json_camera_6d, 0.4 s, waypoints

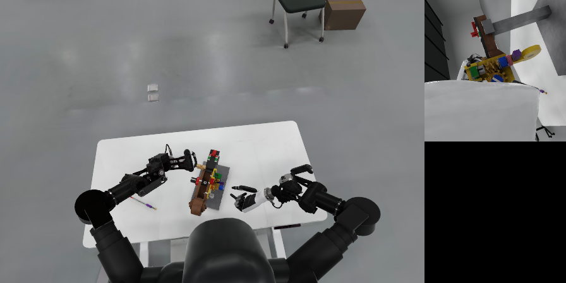R 90 213 1040, -74 -47 48, -5 75 66, 41, tips -59 129 186, -67 186 196, -55 135 143, -77 133 138, -98 136 136. L -76 106 1098, 53 58 62, 28 -81 52, 11, tips 24 139 189, 29 170 200, 30 137 150, 52 135 148, 72 138 148. Camera 1229, -2 -50 -87
{"right": {"position": [0.090, 0.213, 1.040], "rotation": [0.673, -0.461, 0.579, -0.054, 0.750, 0.659], "gripper": 0.041, "thumb": [-0.059, 0.129, 0.186], "index": [-0.067, 0.186, 0.196], "middle": [-0.055, 0.135, 0.143], "ring": [-0.077, 0.133, 0.138], "little": [-0.098, 0.136, 0.136]}, "left": {"position": [-0.076, 0.106, 1.098], "rotation": [-0.801, 0.101, 0.591, 0.283, -0.805, 0.521], "gripper": 0.011, "thumb": [0.024, 0.139, 0.189], "index": [0.029, 0.170, 0.200], "middle": [0.030, 0.137, 0.150], "ring": [0.052, 0.135, 0.148], "little": [0.072, 0.138, 0.148]}}

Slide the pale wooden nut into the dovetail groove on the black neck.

{"right": {"position": [0.090, 0.213, 1.040], "rotation": [0.674, -0.461, 0.578, -0.054, 0.749, 0.660], "gripper": 0.045, "thumb": [-0.059, 0.129, 0.186], "index": [-0.067, 0.185, 0.196], "middle": [-0.055, 0.135, 0.143], "ring": [-0.077, 0.133, 0.138], "little": [-0.098, 0.136, 0.136]}, "left": {"position": [-0.069, 0.108, 1.096], "rotation": [-0.798, 0.094, 0.596, 0.293, -0.802, 0.520], "gripper": 0.000, "thumb": [0.024, 0.138, 0.189], "index": [0.029, 0.170, 0.200], "middle": [0.030, 0.137, 0.150], "ring": [0.052, 0.135, 0.148], "little": [0.072, 0.138, 0.148]}}
